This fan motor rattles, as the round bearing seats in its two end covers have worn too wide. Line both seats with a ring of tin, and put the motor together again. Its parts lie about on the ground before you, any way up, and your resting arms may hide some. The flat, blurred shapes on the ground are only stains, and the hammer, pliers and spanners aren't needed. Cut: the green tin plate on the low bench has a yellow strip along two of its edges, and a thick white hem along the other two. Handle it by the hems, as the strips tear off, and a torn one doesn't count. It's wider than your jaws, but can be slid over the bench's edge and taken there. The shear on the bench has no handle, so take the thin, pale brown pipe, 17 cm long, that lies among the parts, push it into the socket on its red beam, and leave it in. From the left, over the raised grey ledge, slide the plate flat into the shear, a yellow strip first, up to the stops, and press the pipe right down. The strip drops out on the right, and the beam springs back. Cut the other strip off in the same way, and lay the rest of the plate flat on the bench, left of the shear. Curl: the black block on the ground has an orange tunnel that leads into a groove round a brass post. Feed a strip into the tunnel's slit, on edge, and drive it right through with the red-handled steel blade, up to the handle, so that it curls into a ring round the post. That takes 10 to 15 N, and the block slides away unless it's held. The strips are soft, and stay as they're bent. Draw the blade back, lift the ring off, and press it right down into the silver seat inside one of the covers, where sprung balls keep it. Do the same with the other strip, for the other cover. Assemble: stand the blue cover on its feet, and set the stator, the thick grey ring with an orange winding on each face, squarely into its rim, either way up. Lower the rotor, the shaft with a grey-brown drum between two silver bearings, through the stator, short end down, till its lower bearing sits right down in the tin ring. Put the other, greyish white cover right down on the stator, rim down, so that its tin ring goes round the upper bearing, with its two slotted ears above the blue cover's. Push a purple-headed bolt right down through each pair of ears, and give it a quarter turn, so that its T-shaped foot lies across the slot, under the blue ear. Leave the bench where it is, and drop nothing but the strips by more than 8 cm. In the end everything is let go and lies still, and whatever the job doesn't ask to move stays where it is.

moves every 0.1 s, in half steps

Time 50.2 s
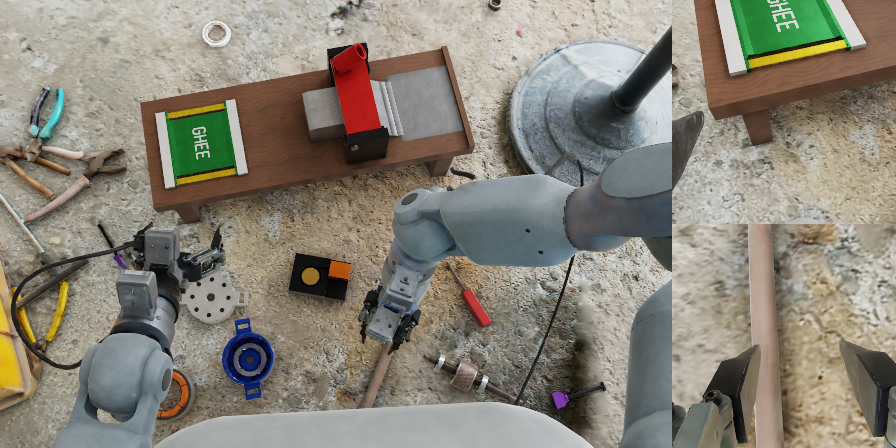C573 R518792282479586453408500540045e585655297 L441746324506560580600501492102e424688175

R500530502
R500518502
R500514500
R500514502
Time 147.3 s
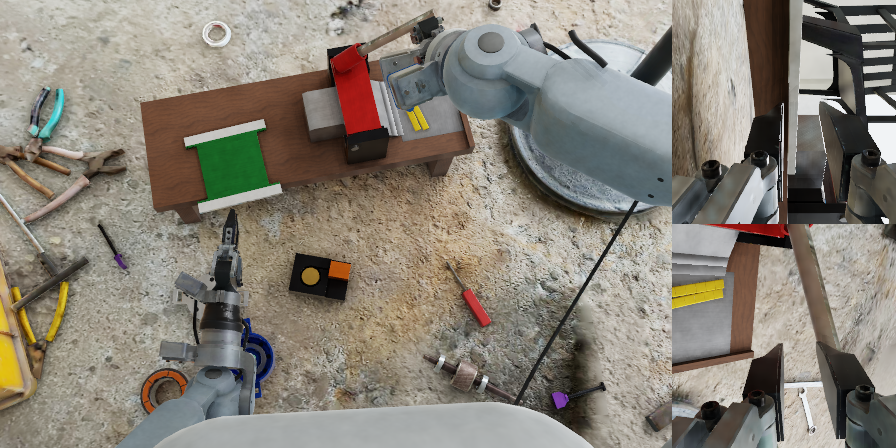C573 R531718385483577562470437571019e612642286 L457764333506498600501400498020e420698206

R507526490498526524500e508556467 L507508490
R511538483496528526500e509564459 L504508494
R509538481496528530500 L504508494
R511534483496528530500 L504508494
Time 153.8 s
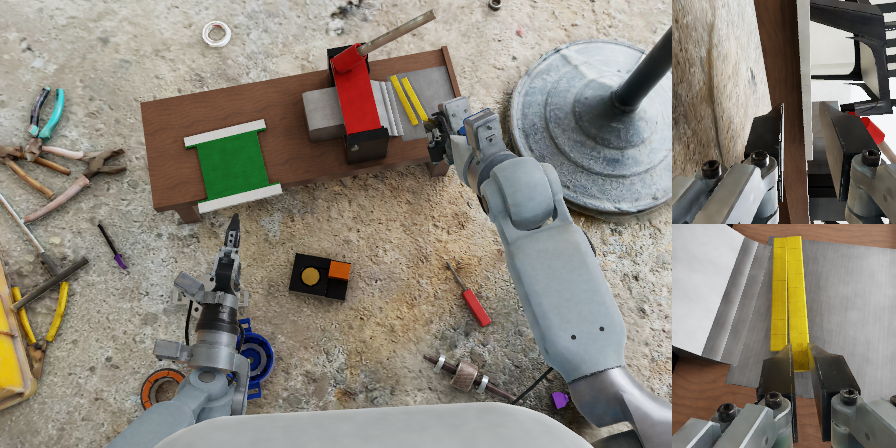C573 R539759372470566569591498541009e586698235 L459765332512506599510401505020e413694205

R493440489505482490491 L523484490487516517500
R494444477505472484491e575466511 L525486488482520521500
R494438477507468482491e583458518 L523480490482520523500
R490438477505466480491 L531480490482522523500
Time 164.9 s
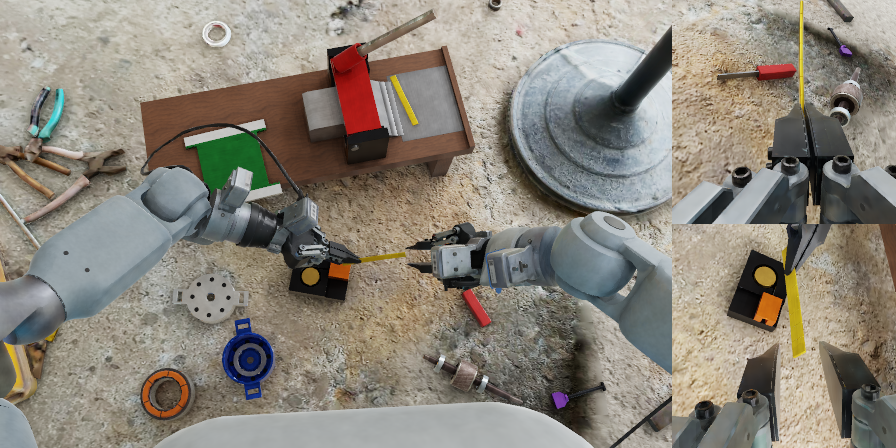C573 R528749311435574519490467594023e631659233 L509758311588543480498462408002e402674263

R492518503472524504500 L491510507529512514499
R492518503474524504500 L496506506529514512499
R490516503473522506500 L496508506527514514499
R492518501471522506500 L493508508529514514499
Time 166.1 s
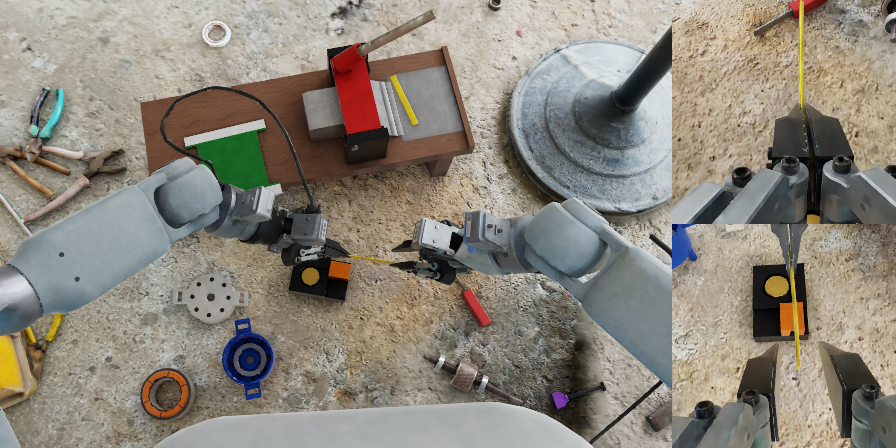C573 R523757311435575512518499598023e624670236 L505763315574566488484500401002e396667266

R498506498
hold
hold
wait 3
R492512501
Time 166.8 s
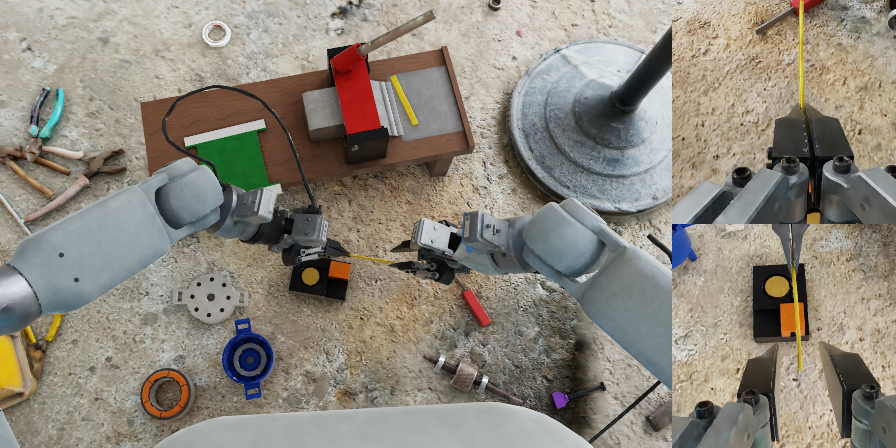C573 R523758311435575512517499598023e623671236 L505763315573567489484501401002e396666266

R486520503
R482518505
R488514505
R492508505
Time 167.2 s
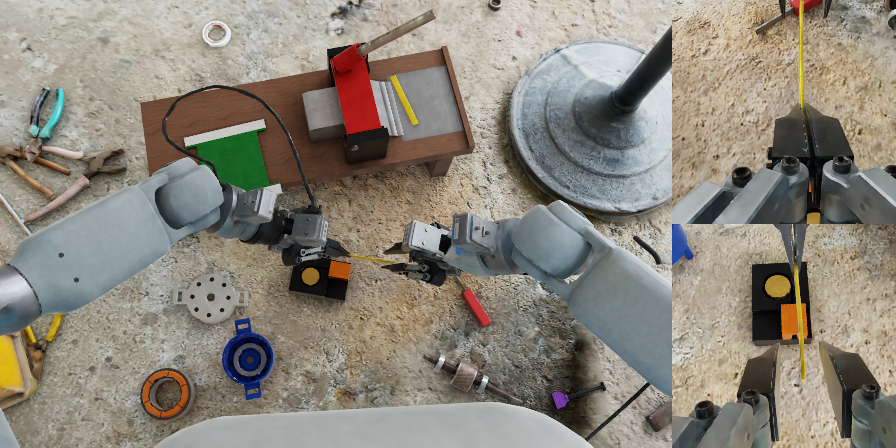C573 R520761312435575512517499598023e621673237 L505763315573567489484501401002e396666266

R492508503
R490508505
R488510503
R488510505
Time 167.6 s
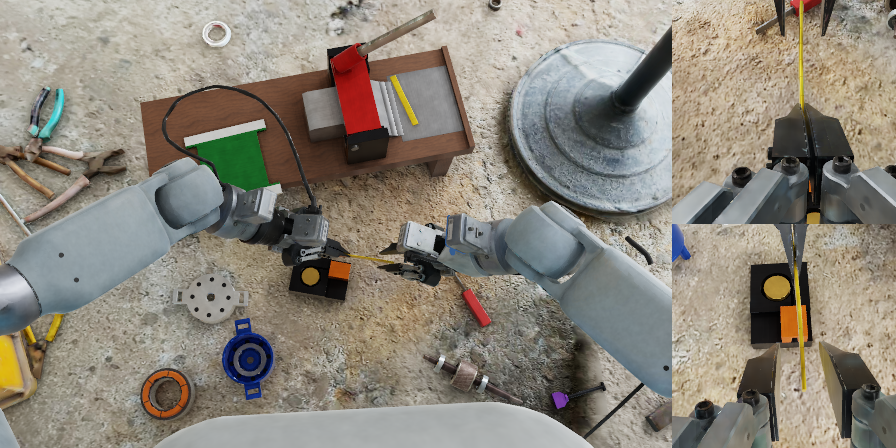C573 R518763312435575512517499598023e619675238 L505763315573567489484501401002e396666266

R492506503
R496502504
hold
hold
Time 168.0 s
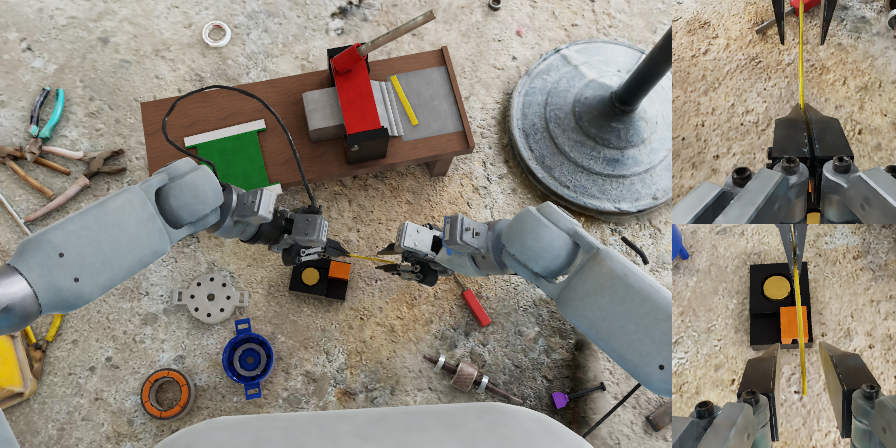C573 R518764312435575512517499598023e618676238 L505763315573567489484501401002e396666266

hold
R498498502502500500476
R498498500502500500476
R498498498500500500486
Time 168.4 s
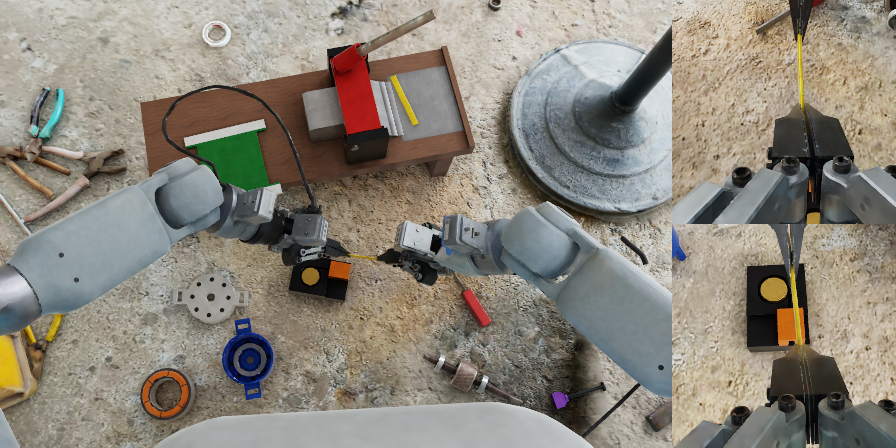C573 R518764313435575513518498598001e618676238 L505763315573567489484501401002e396666266

hold
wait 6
L500500500500500500523
L500500500500500500523
L500500500500500500518
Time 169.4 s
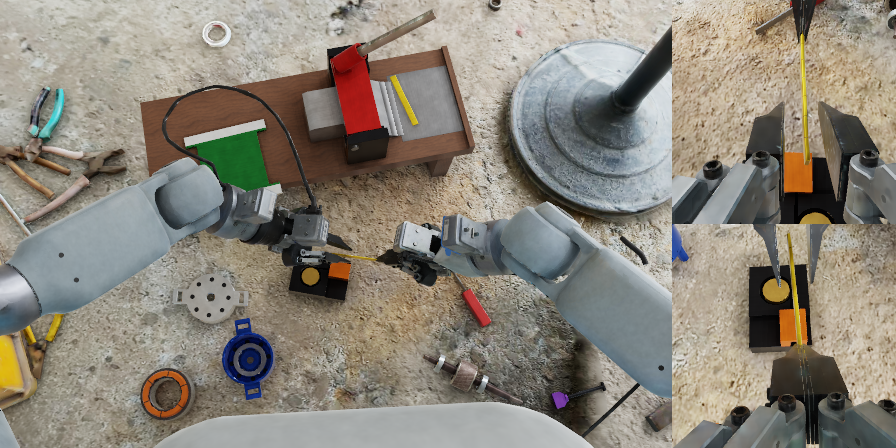C573 R517764312435575512517499598001e618676238 L505763315573567489484501401021e396666266

L500500500500500500506
hold
hold
hold
hold
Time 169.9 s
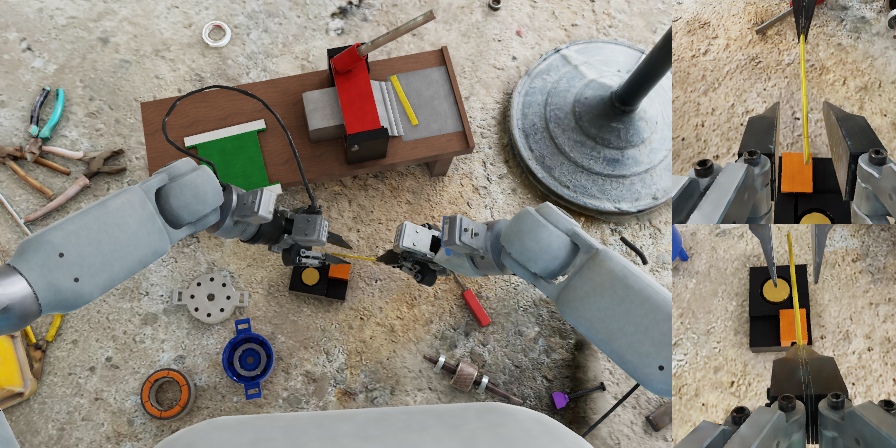C573 R517764312435575512517499598001e618676238 L505763315573567489484501401024e396666265

L472496502500502500540
L441492506500502500540
R510522499 L439522508500500500540
R518544497 L458550505500500500537
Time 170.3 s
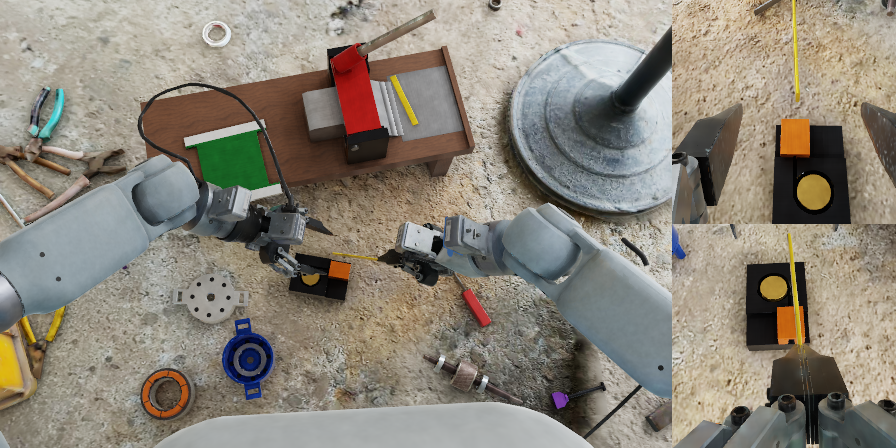C573 R519766313435575513517498598001e618676238 L496765316574567488483502402071e394665264

R523556494 L466566496498502500525
R512534495 L476544494498502500513
R514534495 L472546496
R514540495 L472552498
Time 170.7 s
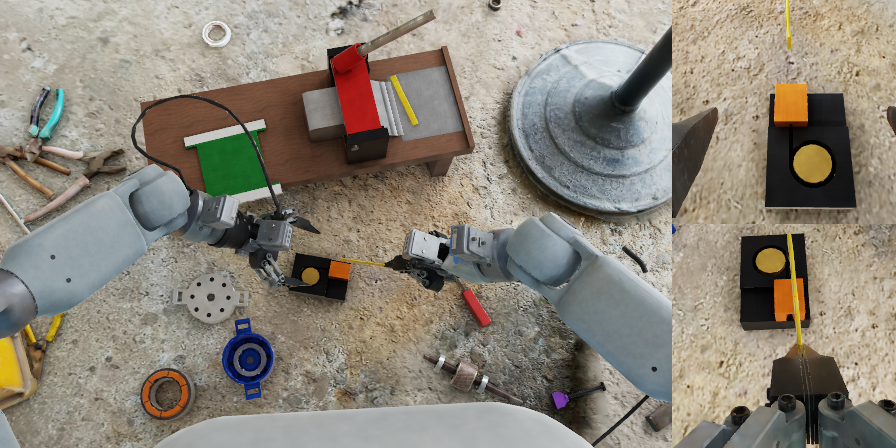C573 R522774312435575513517498598001e617677237 L491775316574566487481502402089e397668264

R519548491 L468560494498502502500
R514538495 L474548494
R512532497 L486524499
R510528497 L494510498
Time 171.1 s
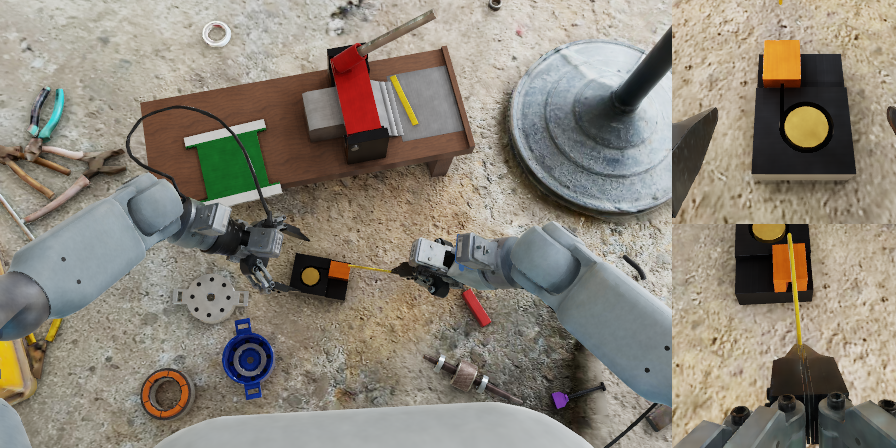C573 R525781311435575513518499598001e615679237 L487782315573567486481501402089e400671265

R508526497
R506522496
R506518496
R504516496
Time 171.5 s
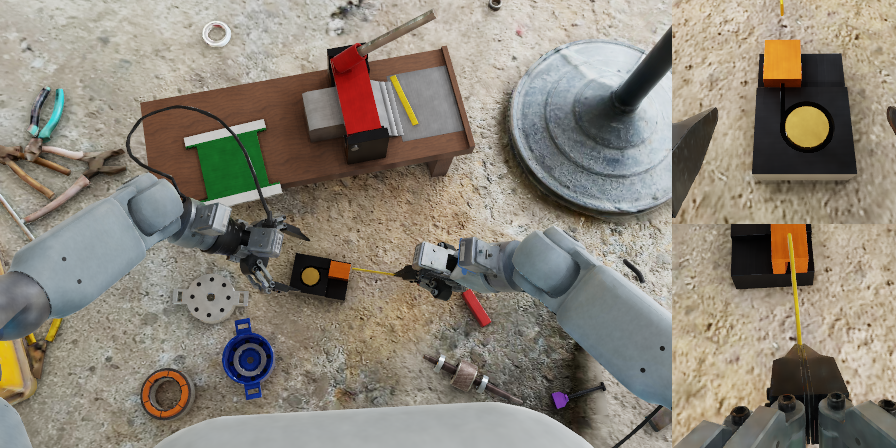C573 R527785311435575513518499598001e614680237 L487782315573567486481501402089e400671265

R504514496
R504514496
R504514498
R500508498
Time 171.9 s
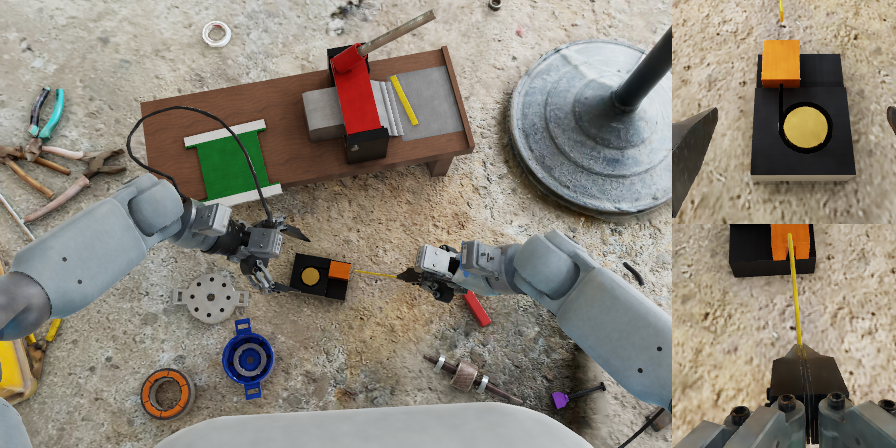C573 R528788310435575513518499598001e614680237 L487782315573567486481501402089e401671265

hold
hold
hold
R494518502 L498524500
R492534501 L496544500
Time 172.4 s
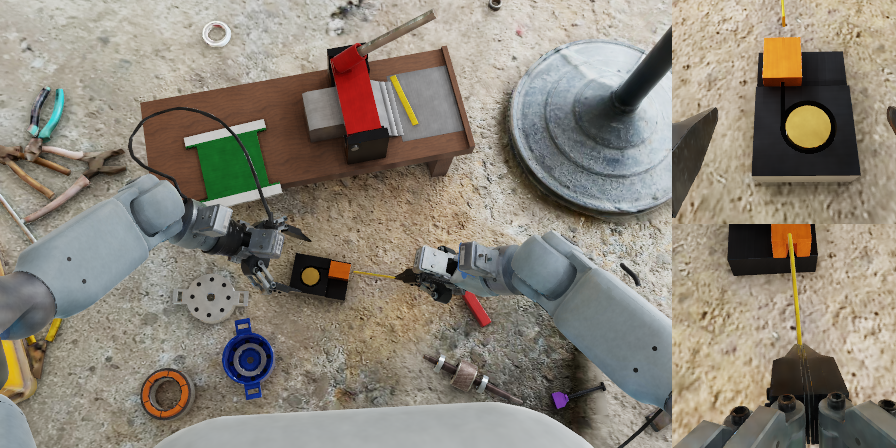C573 R527790310435575513517499598001e612681237 L487785315574566486480501402089e402673265

R496536502 L494550498
R502522502 L492530499
R502508504 L494522502
L496524502
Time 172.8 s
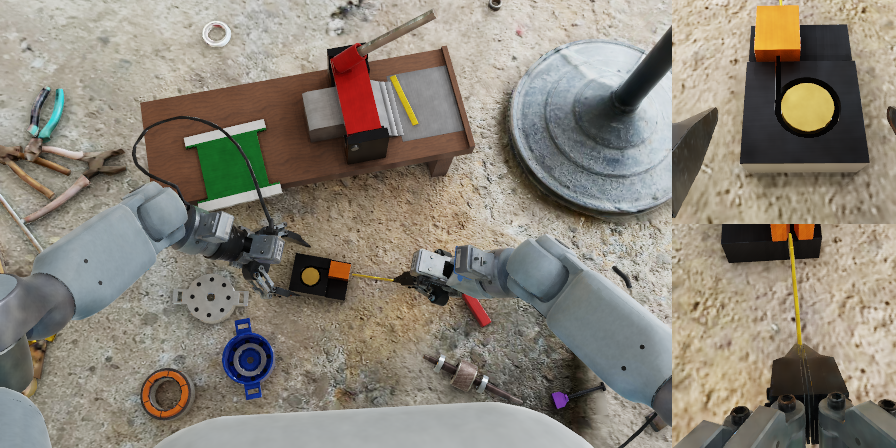C573 R527794310435575512518499598001e610683238 L487791315573566486480501402089e407676266

L496524500
L494520500
L494518502
L498516500
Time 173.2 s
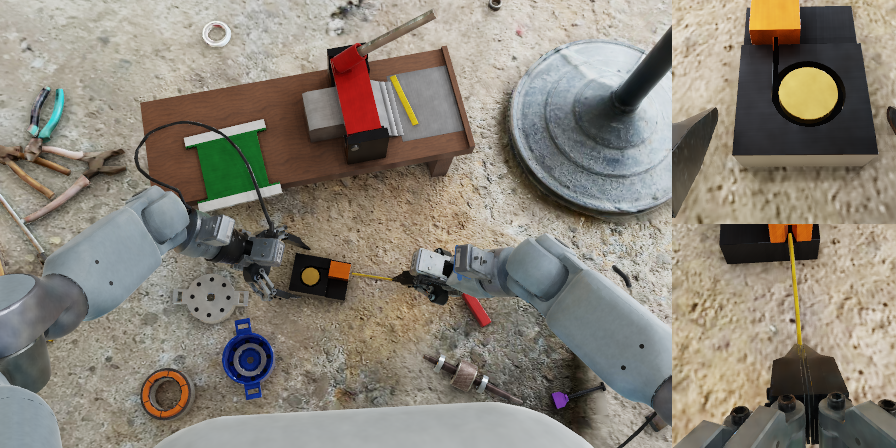C573 R527794311435575513518499598001e610683238 L486795315573566486480501402089e411678266

L496516500
L496516502
L496512502
L498504502
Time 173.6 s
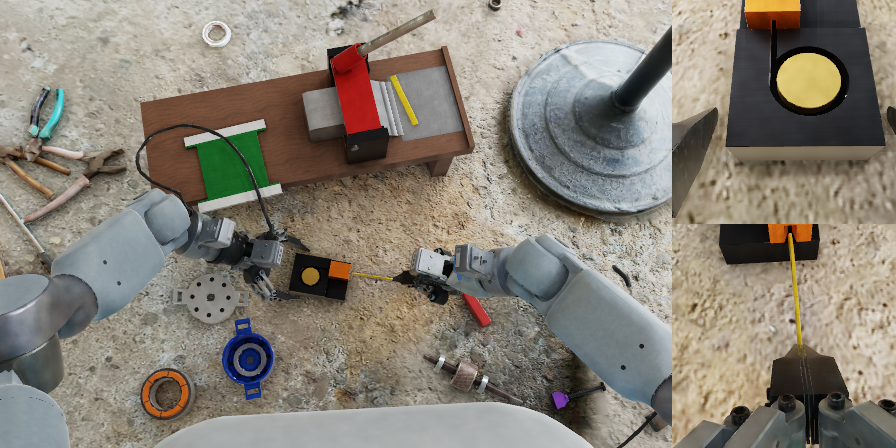C573 R526794311435575513518499598001e610683238 L486798315573567486480501402089e414679267

hold
L500500500500500500460
L500500500500500500460
L500500500500500500460
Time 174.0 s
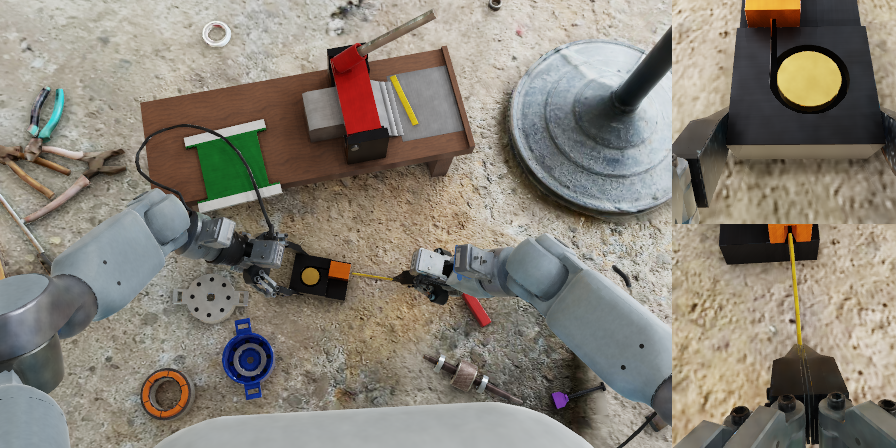C573 R526794311435575513518499598001e610683238 L486798315573567486480501402070e414679267

L500500500500500500460
L500500500500500500460
L500500500500500500460
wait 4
R496500500 L496504498
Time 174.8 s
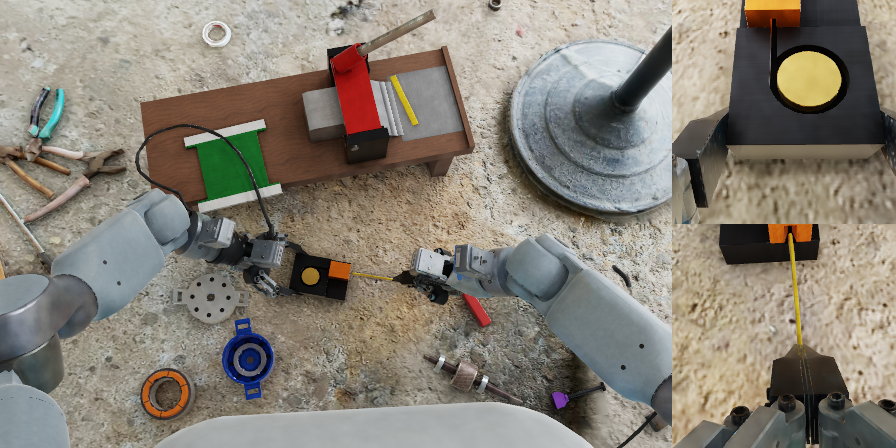C573 R526794311435575513518499598001e610683238 L486798315573566486480501402070e414679267

R494500500 L492506493
R496500500 L492506495
R496498502 L491510491
R494498504 L487514489
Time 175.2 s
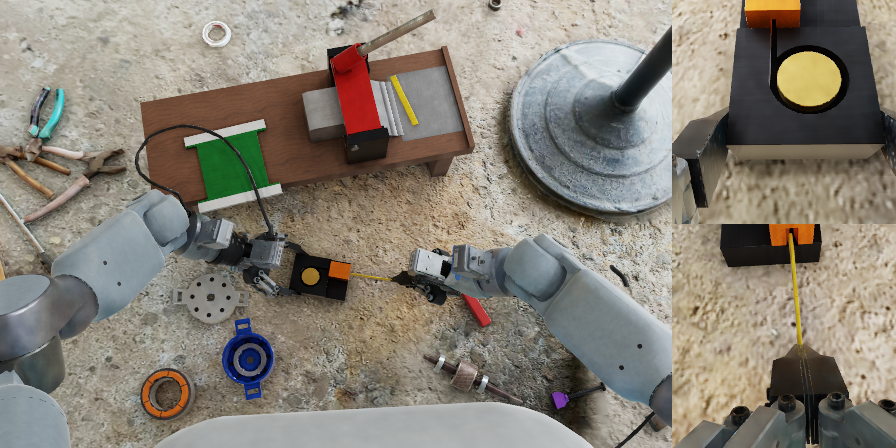C573 R526794311435575512517499598001e610684239 L486798314574566486480502402070e414680267

R494498504 L487514489
R494498502 L487514489
R494498502 L487514489
R494498502 L487514489
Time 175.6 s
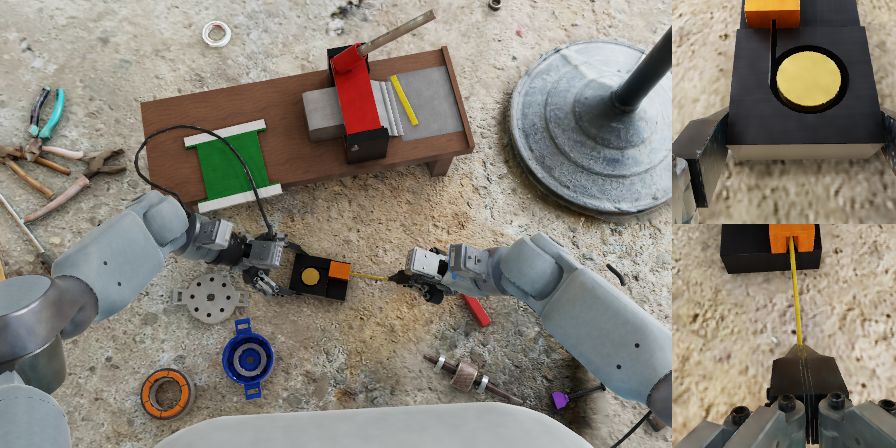C573 R524794311435575512517499598001e609684239 L486798314574565486480502402070e414680267

L487514489
L487514489
L487514489
L487514489
L487514489
L487514489
L487514489
R490500501 L487514489
R482500503 L487514489
R476498502 L487514489
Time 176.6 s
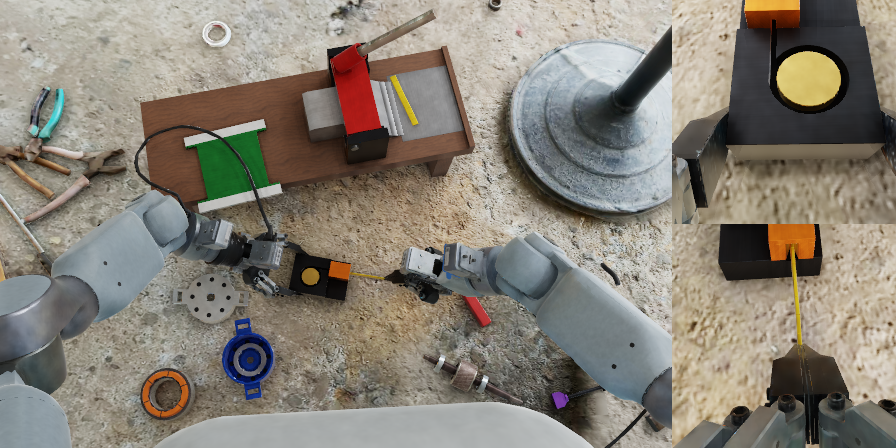C573 R522794311436575513518499598001e608685239 L486798314574565486480502402070e414680267

R476498504 L487514489
R476498504 L487514489
R476498504 L487514489
R476498504 L487514489
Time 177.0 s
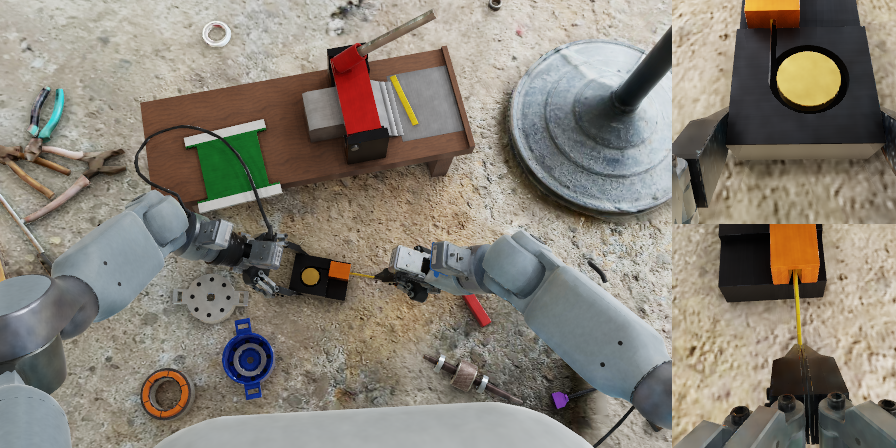C573 R518794312436575512518499598001e606686240 L486798314574565486480502402070e414680267

R476498504 L487514489
R478500504 L487514489
R478500504 L487514489
R480498505 L487514489
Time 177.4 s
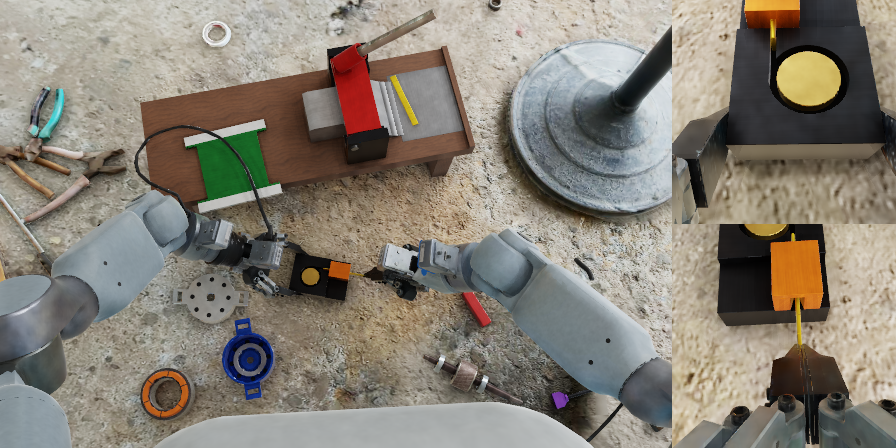C573 R513794313435575512518499598001e603687241 L486798314574565486480502402070e414680267

R482498503 L487514489
R486500503 L487514489
R486500503 L487514489
R486500503 L487514489
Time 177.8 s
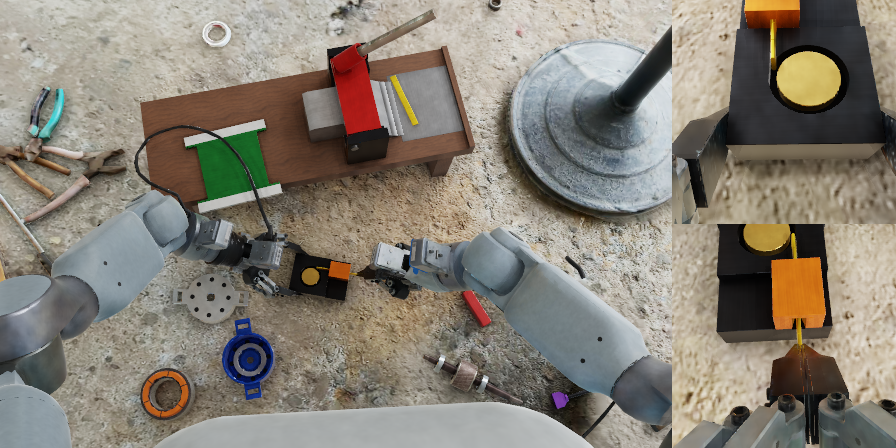C573 R510794313435575513518499598001e602688242 L486798314574565486480502402070e414680267

R484500503 L487514489
R490500501 L487514489
L487514489
L487514489
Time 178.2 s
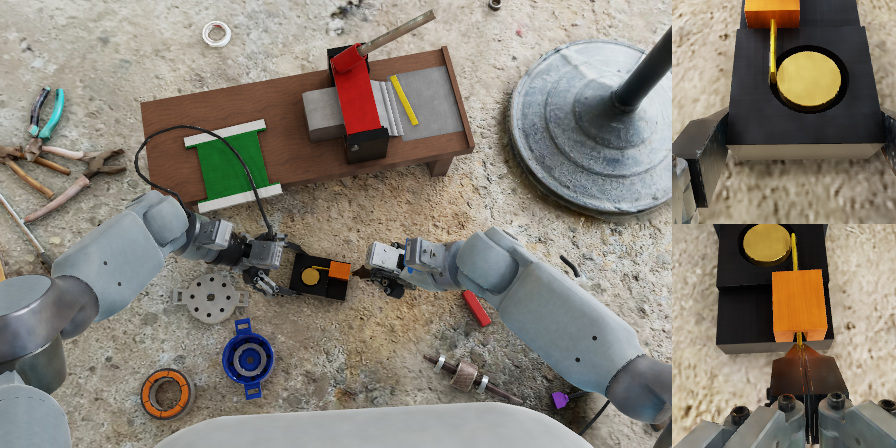C573 R509794313435575513518499598001e601689242 L486798314574565486480502402070e414680267

L487514489
L487514489
L487514489
L487514489
L487514489
L487514489
L487514489
L487514489
R500500500498500500514 L487514489
R500500500498500500511 L487514489
R502500500500500500508 L487514489
R504502498 L487514489
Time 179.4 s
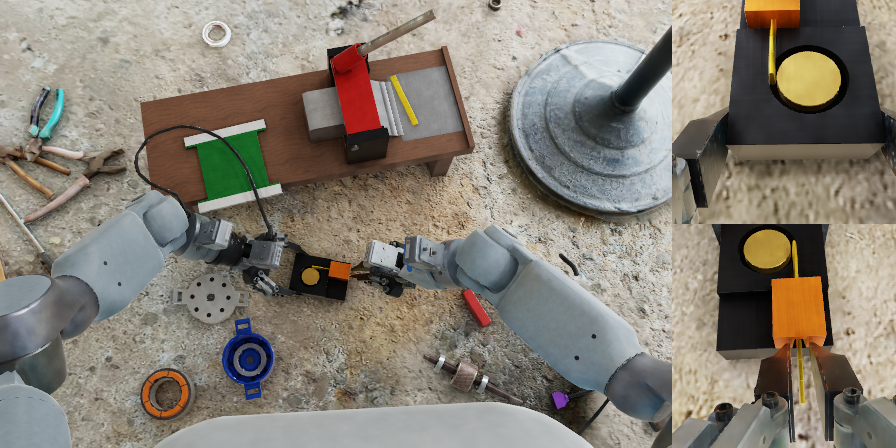C573 R508794314435575512517499598011e601689243 L486798314574565486480502402070e414680267

R504504498 L487514489
R506504498 L487514489
R506504498 L487514489
R506494498 L487514489
R508484499 L487514489
R510478497 L487514489
R510478497 L487514489
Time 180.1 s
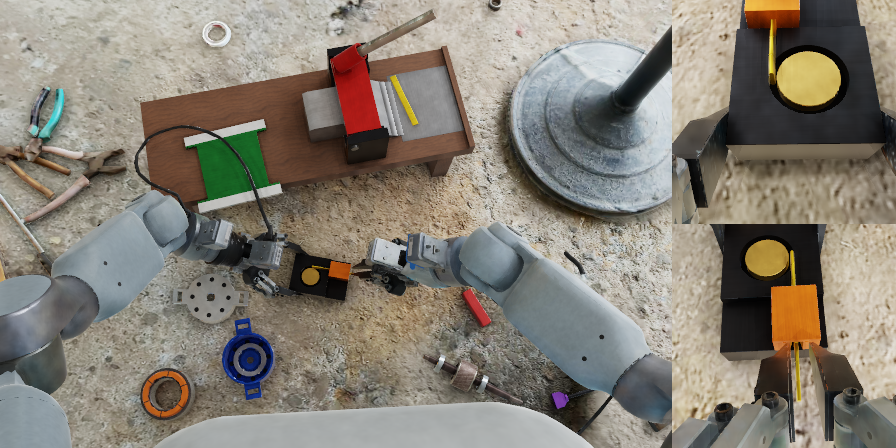C573 R509790314435575512517499598011e602688242 L486798314574565486480502402070e414680267

R506488496492516495540 L487514489
R502498498485528491540 L487514489
R496500494484530493540 L487514489
R494498498486532493540 L487514489
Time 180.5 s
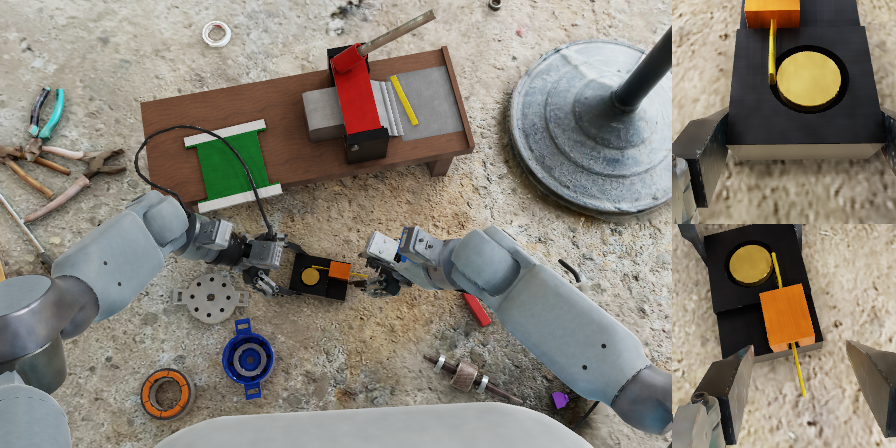C573 R509789314442580517536507593060e602689238 L486798314574565486480502402070e414680267

R498502496484532493528 L487514489
R494498496484532495515 L487514489
R500500498484534493500 L487514489
R498500496482532493500 L487514489
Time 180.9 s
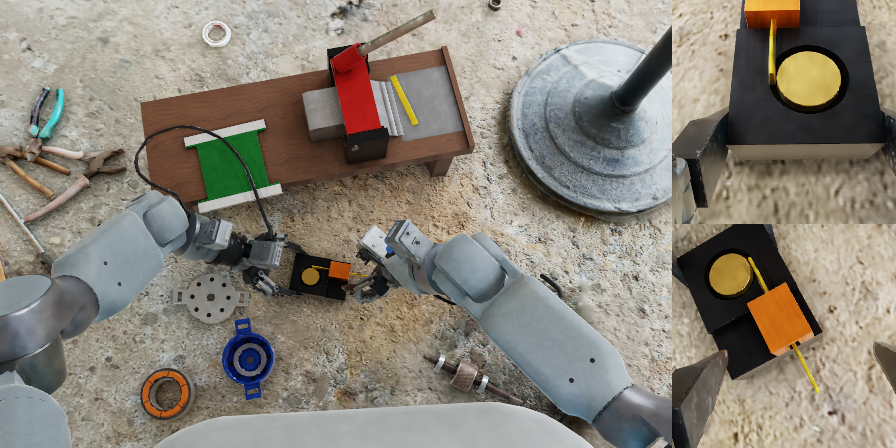C573 R509789313451584520559515580081e598692235 L486798314574565486480502402070e414680267

R496500498484532493500 L487514489
R500500500487530491500 L487514489
R510506497485528487500e537452597 L487514489
R506506494483528487500e513470571 L487514489
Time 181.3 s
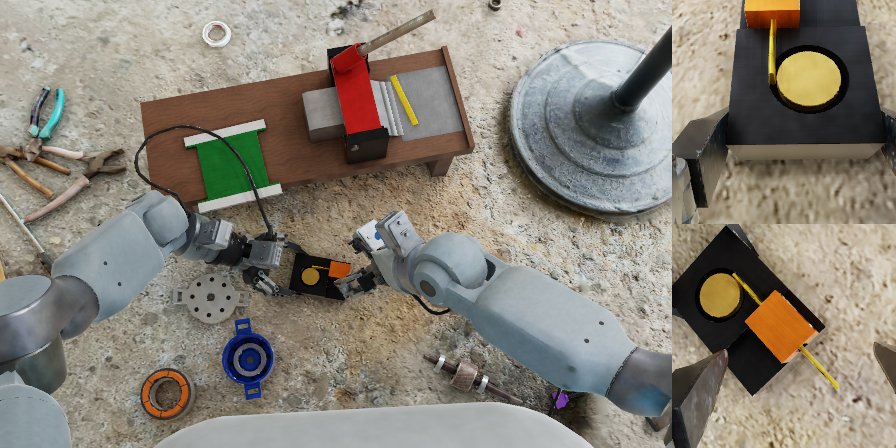C573 R508789313460589521577521560081e603686247 L486798314574565486480502402070e414680267

R502502498485528489500 L487514489
R500500500487528491500 L487514489
R498500498484530493500e481506517 L487514489
R498500500484530493500e477510514 L487514489
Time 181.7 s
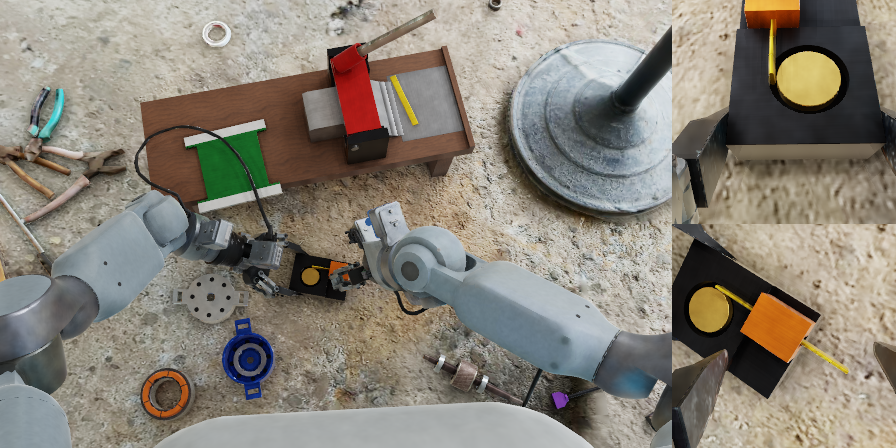C573 R507788312470594518590522538081e599687252 L486798314574565486480502402070e414680267

R500500502487530491500 L487514489
R500502502485532491500 L487514489
R500502498484532493500e471510514 L487514489
R502502500484532493500e478502524 L487514489
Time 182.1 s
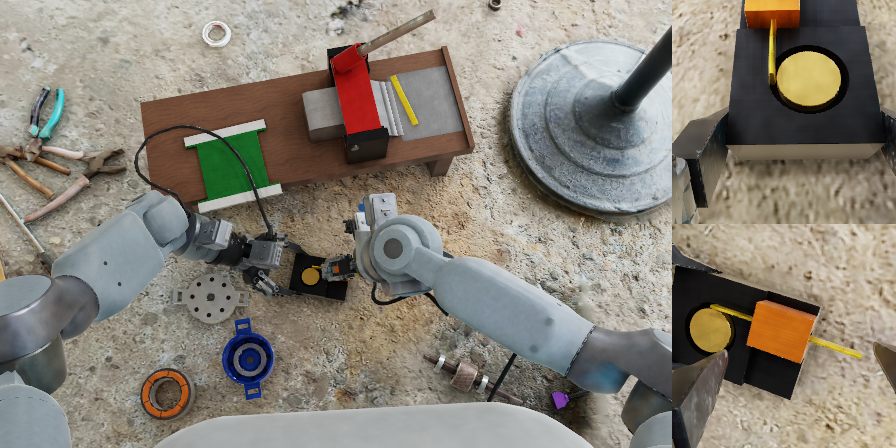C573 R506788312479597513597520513081e592690254 L486798314574565486480502402070e414680267

R506502502485530491500 L487514489
R500502502485530491500 L487514489
R500502502485532491500e472502524 L487514489
R500504500484532493500e476498530 L487514489
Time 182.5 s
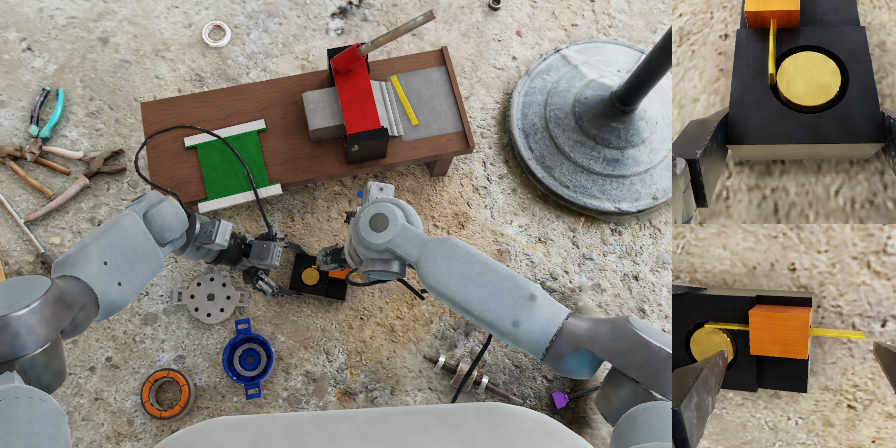C573 R505788312486599505598514487081e587691257 L486798314574565486480502402070e414680267

R506502506492516493500 L487514489
R506502502 L487514489
R506502500 L487514489
R504502498 L487514489
R504502498 L487514489
R504502498 L487514489
R504502498 L487514489
R504502498 L487514489
R504502500 L487514489
L487514489
L487514489
L487514489
L487514489
R502516500 L487514489
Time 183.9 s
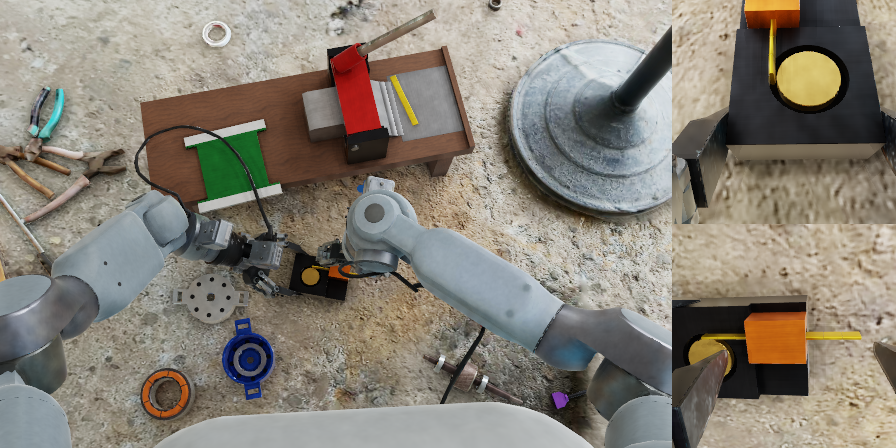C573 R505788313489599504598512483081e585691259 L486798314574565486480502402070e414680267

R502528500 L487514489
R502530496500502500500 L487514489
R500518494 L487514489
R498508496e505492514 L487514489
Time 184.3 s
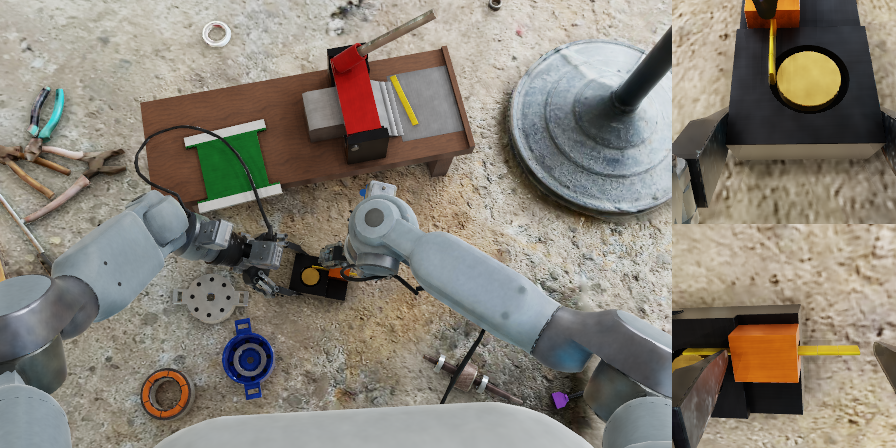C573 R506793312488599504598512482081e584691259 L486798314574565486480502402070e414680267

R496502498e505490516 L487514489
R502498504500500498488 L487514489
R500496502500500500488 L487514489
R494494502502500502477 L487514489
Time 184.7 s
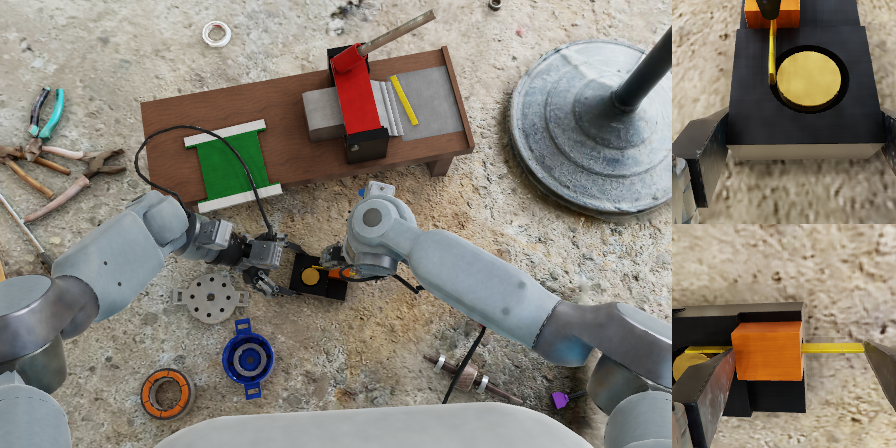C573 R505792313488599504598512482069e585690261 L486798314574565486480502402070e414680267

R492492501502500504483 L487514489
R494496502500500504483e511490513 L487514489
R498498500500500504490e511488515 L487514489
R496498502502498504486 L487514489
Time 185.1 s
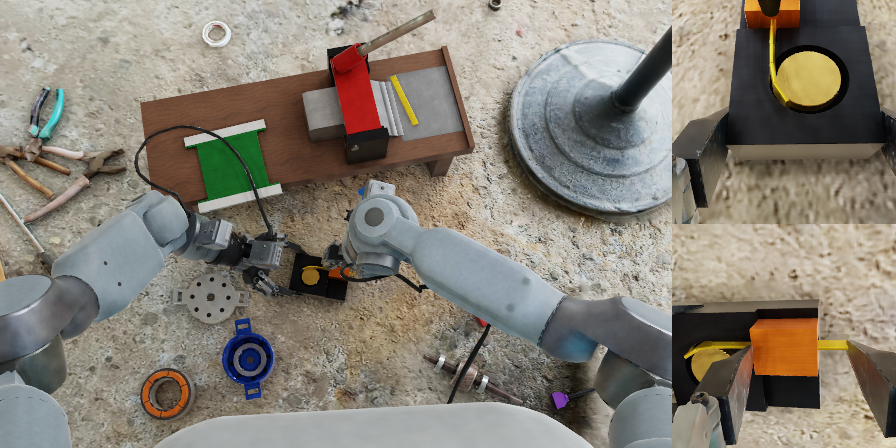C573 R503791313485599504597516482052e586689262 L486798314574565486480502402070e414680267

R496500502502500504489 L487514489
R496500502502500504486 L487514489
R496500502502500506490 L487514489
R496500500501500508487 L487514489
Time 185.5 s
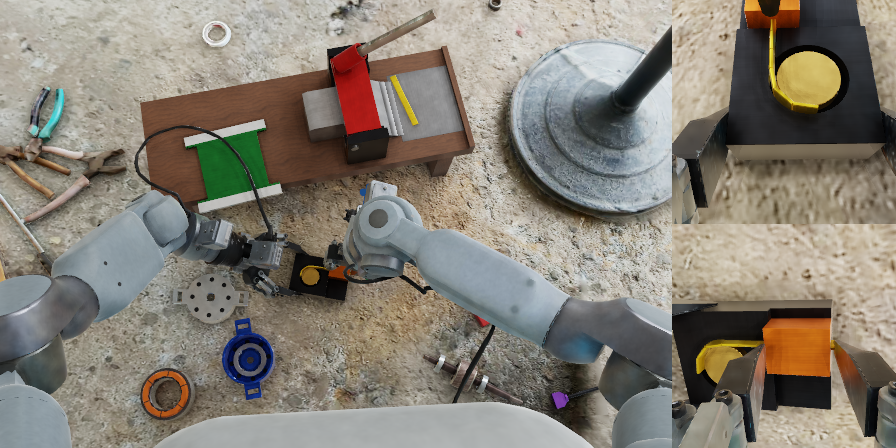C573 R502791313480598505596521482038e588688262 L486798314574565486480502402070e414680267

R496500500501500508491e518488505 L487514489
R500500500502500504483e511490509 L487514489
R500500500500498500483 L487512489
R500500500500498500483 L487512489
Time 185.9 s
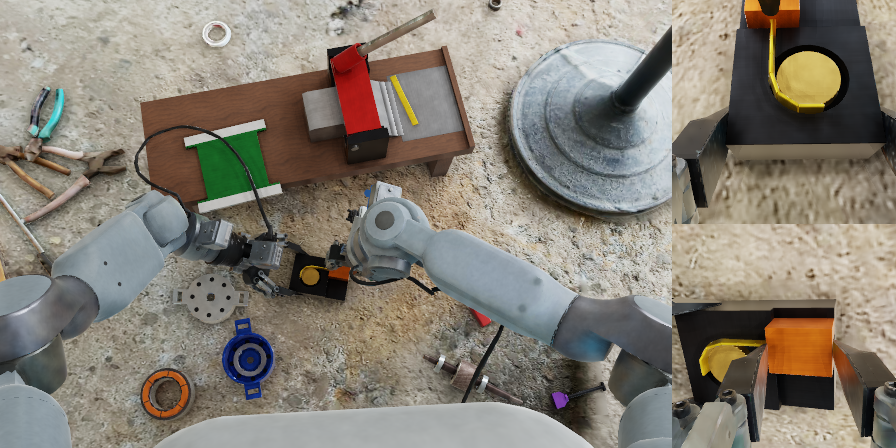C573 R501791313477597506596523482037e589687263 L486798314574565486480502402070e414680267

L487514489
L487514489
L487512489
L487512489
L487514489
L487514489
L487512489
L487512489
L487512489
L487512489
R500500500500500500514 L487512489
R500500500500500500513 L487512489
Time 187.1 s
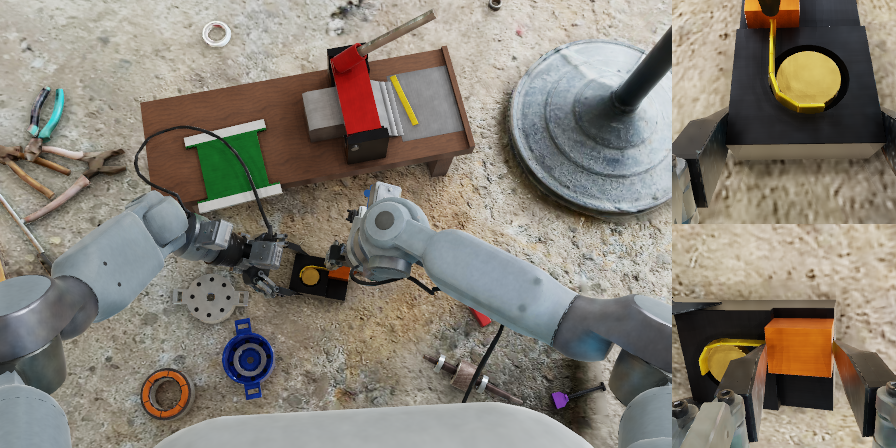C573 R502791313477597506596523483042e590687263 L486798314574565486480502402070e414680267

R500500500500502500511 L487512489
L487512489
L487512489
L487512489
L487512489
R512476497506498500500 L487512489
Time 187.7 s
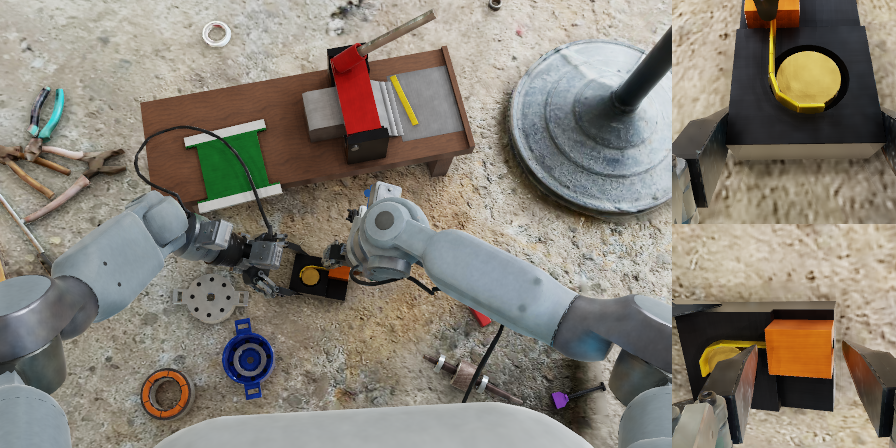C573 R502790313478597507596523483049e591687262 L486798314574565486480502402070e414680267

R525452494510494499500 L487512489
R541466489520488499500 L487512489
R549488486530482500500 L487512489
R564506471528482498500 L487512489
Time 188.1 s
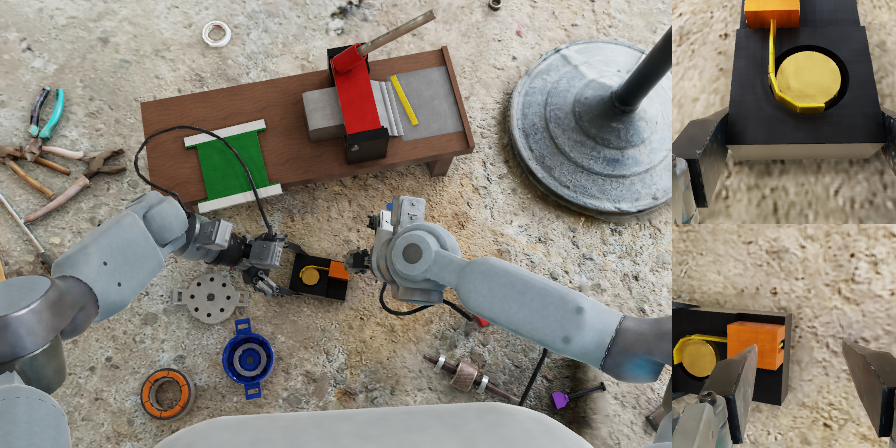C573 R513786313478595522597524496049e603682256 L486798314574565486480502402070e414680267

R560504470528482500500 L487512489
R562504472528482498500 L487512489
R562506470528482498500 L487512489
R560506472528482500496 L487512489
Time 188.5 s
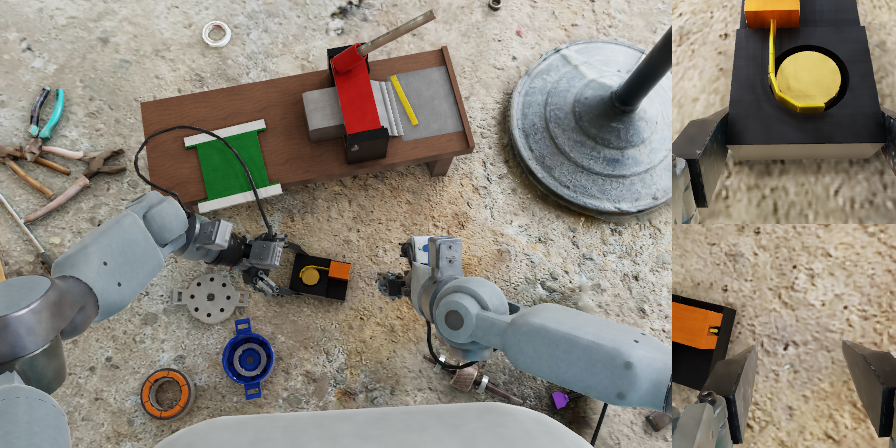C573 R526786310474588541597522514048e616674247 L486798314574565486480502402070e414680267

R564508473528482498500 L487512489
R566508473528482496500e540468453 L487512489
R566510471528484498500e535472454 L487512489
R570512473528484498500 L487512489
